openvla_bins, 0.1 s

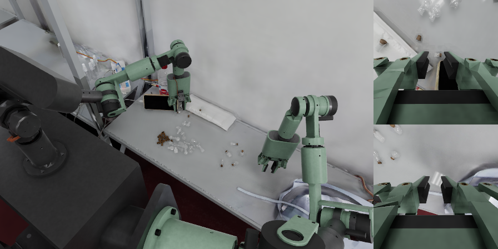R 303 161 973, 0 63 77, 98 14 -11, 21. L -34 -80 1240, 0 63 78, -97 19 -16, 28. Camera 953, 0 -63 -78

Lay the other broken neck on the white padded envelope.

128 128 128 128 128 128 76 126 131 130 128 128 128 92
